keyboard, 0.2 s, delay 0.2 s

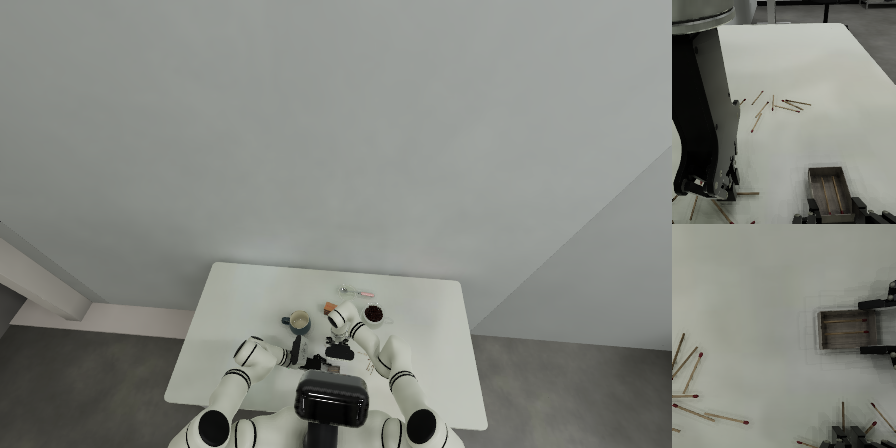R 40 1301 386, 0 100 1, -99 0 11, 9. L 2 1303 295, 78 62 -6, -7 -1 -100, 31. Camera 1319, 2 79 62, 100 -3 0

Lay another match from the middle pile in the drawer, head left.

R> f2 L> x2
